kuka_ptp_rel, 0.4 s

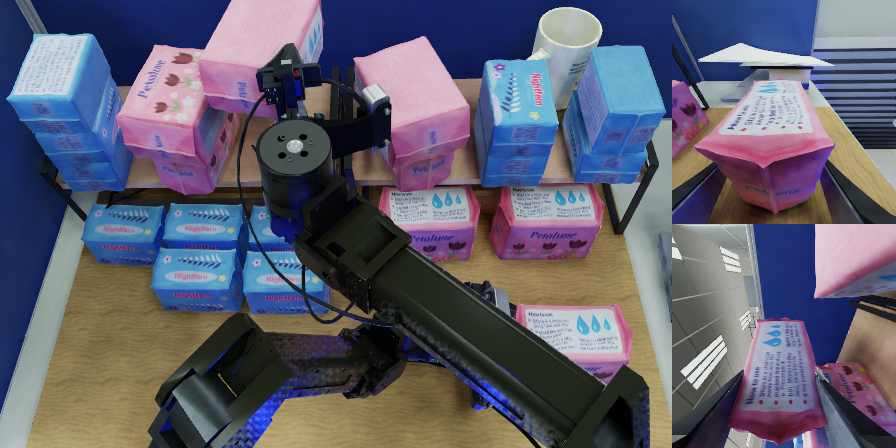R joints 49 129 128 4 42 89, 509 97 374, 99 13 -1, -1 1 -100, 70. L joints -44 139 83 42 43 14, 339 -195 57, 2 -99 -17, -100 -2 -1, 88. Camera 5 -5 859, 54 8 -83, 5 -100 -6

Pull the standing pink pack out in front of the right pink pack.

R: GRIP(29.4)
L: PTP_REL {A1 0.03, A2 -0.04, A3 -0.07, A4 0.07, A5 0.05, A6 0.00}
L: GRIP(88.6)
